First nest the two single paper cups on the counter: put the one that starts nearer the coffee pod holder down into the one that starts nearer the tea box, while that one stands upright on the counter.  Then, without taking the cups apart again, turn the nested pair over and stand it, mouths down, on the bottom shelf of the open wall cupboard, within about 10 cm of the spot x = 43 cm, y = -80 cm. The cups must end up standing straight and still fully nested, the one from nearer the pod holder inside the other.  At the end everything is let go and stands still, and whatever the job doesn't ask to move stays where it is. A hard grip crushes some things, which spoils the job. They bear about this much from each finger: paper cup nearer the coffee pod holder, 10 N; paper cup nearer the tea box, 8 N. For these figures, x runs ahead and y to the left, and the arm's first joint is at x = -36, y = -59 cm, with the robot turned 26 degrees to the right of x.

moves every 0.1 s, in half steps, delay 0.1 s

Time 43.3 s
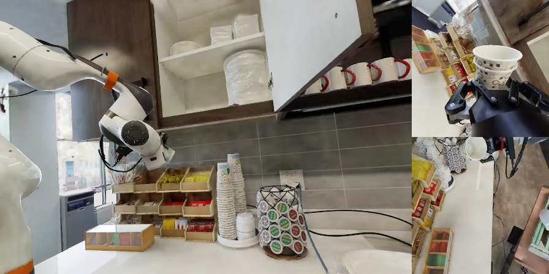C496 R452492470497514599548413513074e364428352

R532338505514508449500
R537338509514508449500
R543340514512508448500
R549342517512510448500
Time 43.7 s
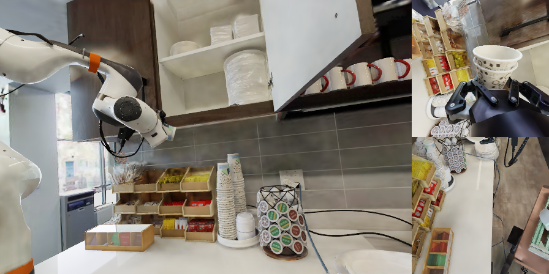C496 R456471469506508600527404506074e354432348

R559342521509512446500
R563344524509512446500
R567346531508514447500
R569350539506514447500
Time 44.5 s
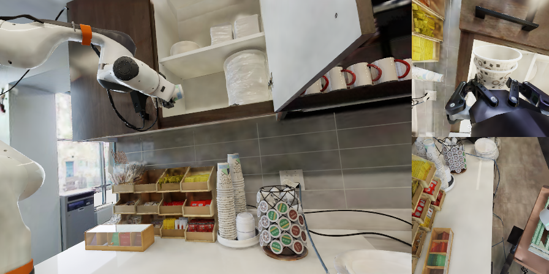C496 R470431473522495597478402500074e353433352

R552436537502510467500
R540456529501504479500
R530472523501500487500
R525478519502500491500
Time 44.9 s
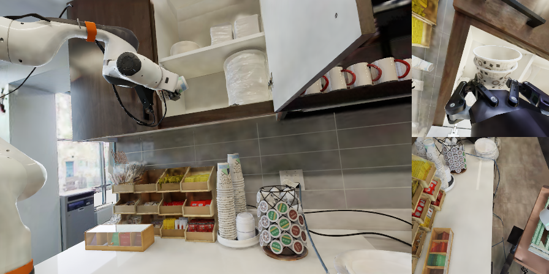C496 R474424475526492596465406502074e356431355

R523480517502500491500
R521480518502500493500
R518482516
R515488511
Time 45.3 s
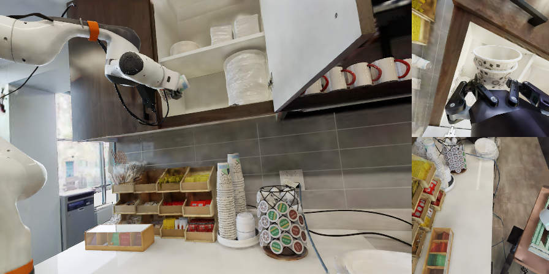C496 R476422476526491596462407501074e358430356

R508494506
hold
hold
R495500497
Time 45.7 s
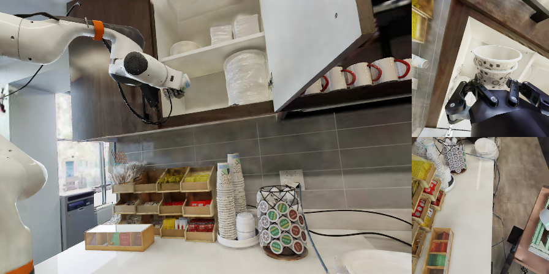C496 R478421478526490596462408501074e360429357

R495500497
R495500497
R495500497
R495500497
R495500497
R495500497
R495502497
R497502497
R497504497
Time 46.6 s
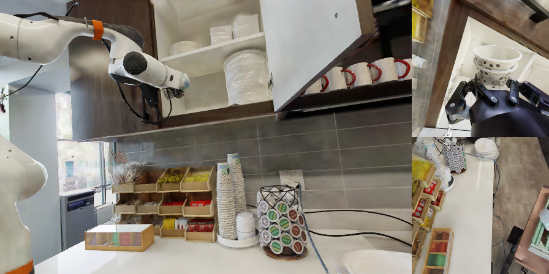C496 R477420478526490596461408501074e360429357

R498506499
R498506499
R498504499
hold
hold
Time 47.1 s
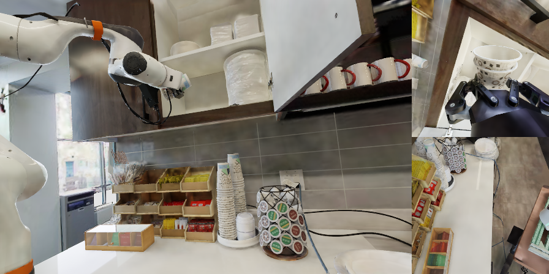C496 R477421478526490596461408501074e360429357

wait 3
R516492523500500490500
R534482547499500480500
R542478555498502476500
R554478577499504469500
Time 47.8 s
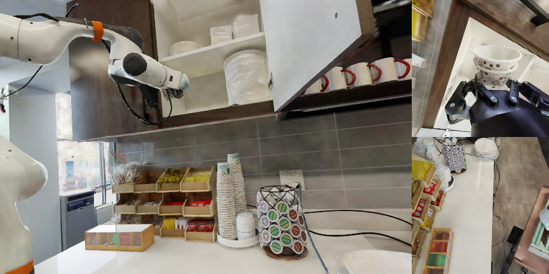C496 R477420480526489596458409501074e361429358

R559482590499506463500
R555484591499506463500
R557488597498506459500
R557488599500506457500
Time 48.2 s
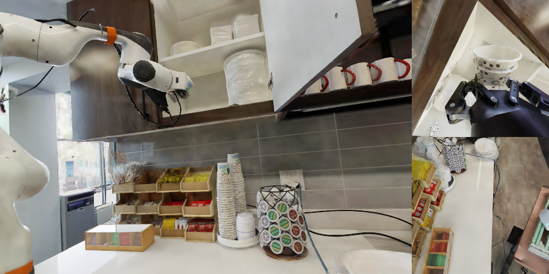C496 R481420491526487596444417503074e369427363

R556488593500506459500
R556492595500508457500
R558494595499510453500
R552492576499508461500
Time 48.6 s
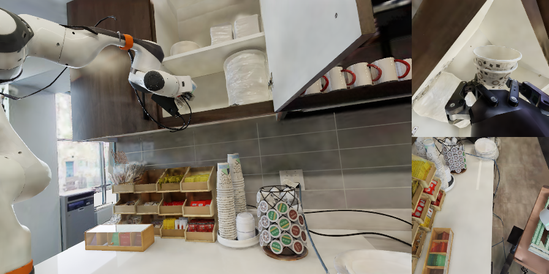C496 R484420502525483595430429506074e379425368

R547496567500508459500
R546498561499510455500
R540496544499510463500
R534502537499512461500
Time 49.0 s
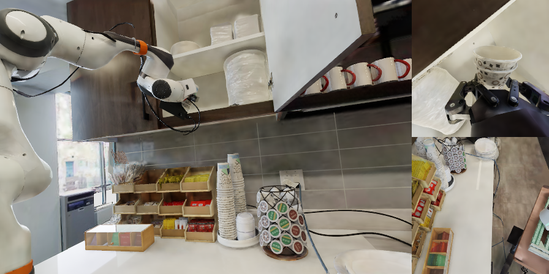C496 R487422512524480595417444509074e391425371

R530504532497512455500
R525510525493514448500
R522514521492516444500
R518514514493514448500
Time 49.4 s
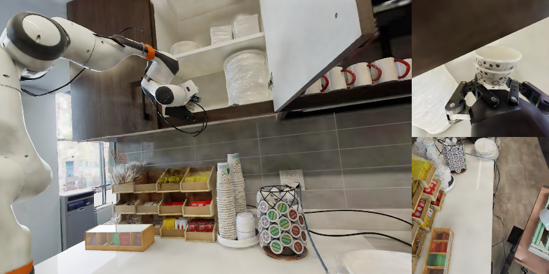C496 R489424516525477594408466516074e397425372

R515512511492512452500
R512510507494510458500
R510510506495508462500
R507514504495508464500
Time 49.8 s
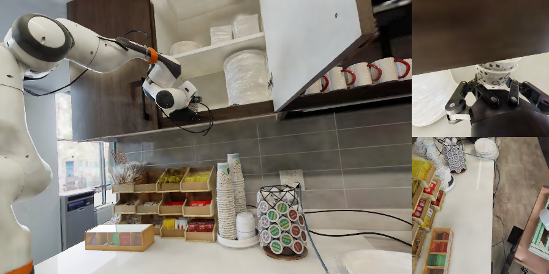C496 R490427517526476594404487523074e399426373

R507512504498504474500
R507510504500502482500
R509508504502500489500
R509506502502500491500
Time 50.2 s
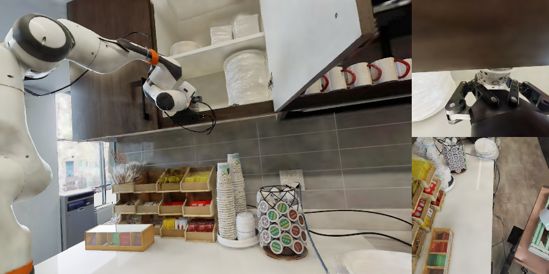C496 R490428518526476594403497526074e399426373

R509504502502500493500
R509502502502500493500
R509500502502500493500
R509500502502500493500
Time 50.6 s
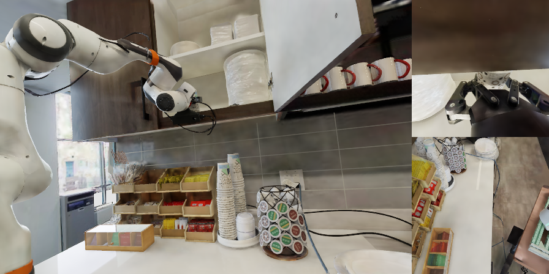C496 R490429518526476594403498526074e399426373

R509500502502500493500
R509500502
R509500502
R504500501
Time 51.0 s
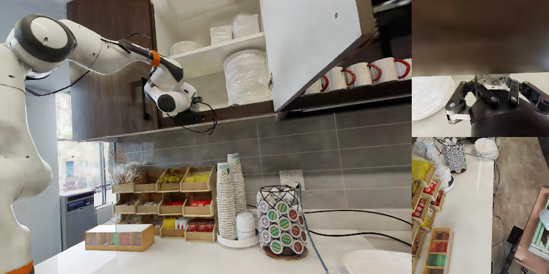C496 R490429518525475593403500526074e400426373

hold
R500496500
R500496500
R500496500
